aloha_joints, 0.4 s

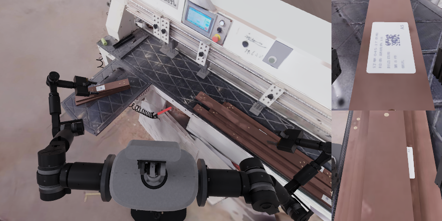R joints -116 45 160 -94 95 115 -75, 326 -686 138, 42 55 -72, 80 -60 1, 80. L joints -126 -73 81 -62 -63 93 80, 655 482 82, 28 -76 -59, -94 -34 0, 80. Camera -112 -35 1287, 45 1 -89, 4 -100 1
[-2.198, -1.265, 1.410, -1.075, -1.094, 1.621, 1.395, 1.00, -2.030, 0.794, 2.797, -1.637, 1.666, 2.015, -1.301, 1.00]

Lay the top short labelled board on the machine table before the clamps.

[-2.193, -1.267, 1.411, -1.069, -1.094, 1.620, 1.400, 0.92, -2.030, 0.794, 2.797, -1.637, 1.666, 2.015, -1.301, 1.00]
